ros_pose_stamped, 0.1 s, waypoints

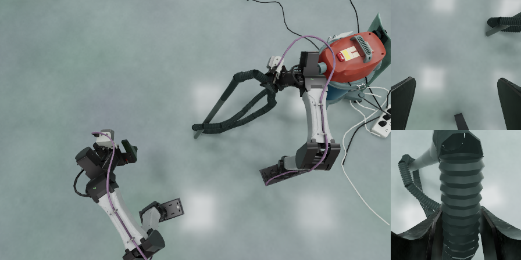R 370 -319 582, 60 67 -43, 77 -63 10, 36. L 284 317 590, 71 -29 -65, -27 -95 13, 87. Camera 0 -2 1499, 28 2 -96, -31 -94 -11
right_pose: {position: {x: 0.3700, y: -0.3188, z: 0.5815}, orientation: {x: -0.753, y: -0.385, z: -0.499, w: 0.191}}
right_gripper: {position: 0.0361}
left_pose: {position: {x: 0.2839, y: 0.3169, z: 0.5901}, orientation: {x: 0.902, y: -0.101, z: 0.404, w: 0.115}}
left_gripper: {position: 0.0870}

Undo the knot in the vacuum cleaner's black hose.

right_pose: {position: {x: 0.3652, y: -0.3172, z: 0.6415}, orientation: {x: -0.728, y: -0.395, z: -0.538, w: 0.156}}
right_gripper: {position: 0.0000}
left_pose: {position: {x: 0.2883, y: 0.3113, z: 0.5961}, orientation: {x: 0.871, y: -0.131, z: 0.453, w: 0.134}}
